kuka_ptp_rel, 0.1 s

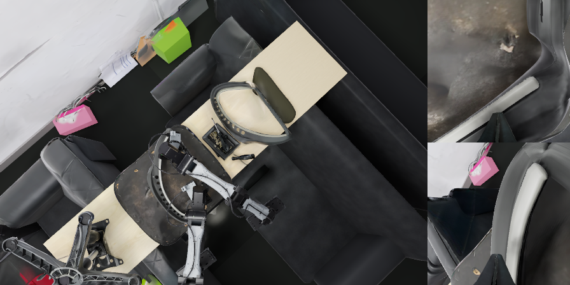R joints 20 139 139 -50 -5 67, 580 -10 171, 58 30 -75, -51 -59 -63, 0. L joints -41 100 81 -53 1 -39, 295 -27 122, 22 -21 -95, -5 -98 20, 0. Camera 373 -160 1466, 6 -5 -100, -60 -80 0

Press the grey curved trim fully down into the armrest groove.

R: PTP_REL {A1 0.04, A2 -0.11, A3 -0.10, A4 0.11, A5 0.07, A6 -0.04}
